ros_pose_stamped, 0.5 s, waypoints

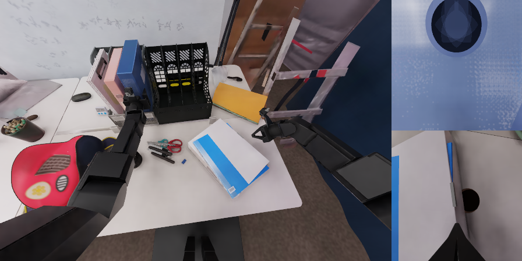R 517 -262 112, 21 50 -84, 51 -79 -34, 0. L 709 301 209, 99 13 4, 13 -99 -1, 57. Base. Camera 218 25 673, 50 -1 -87, 0 -100 1
right_pose: {position: {x: 0.5168, y: -0.2621, z: 0.1118}, orientation: {x: -0.931, y: -0.233, z: -0.167, w: 0.226}}
right_gripper: {position: 0.0000}
left_pose: {position: {x: 0.7093, y: 0.3005, z: 0.2087}, orientation: {x: -0.690, y: -0.042, z: -0.721, w: 0.049}}
left_gripper: {position: 0.0574}
base: {forward: 0.0000, left: 0.0000, turn_left: 0.000}

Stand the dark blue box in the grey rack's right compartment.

right_pose: {position: {x: 0.5167, y: -0.2619, z: 0.1117}, orientation: {x: -0.930, y: -0.236, z: -0.171, w: 0.226}}
left_pose: {position: {x: 0.7088, y: 0.3006, z: 0.1960}, orientation: {x: -0.690, y: -0.042, z: -0.721, w: 0.049}}
left_gripper: {position: 0.0169}
base: {forward: 0.0000, left: 0.0000, turn_left: 0.001}
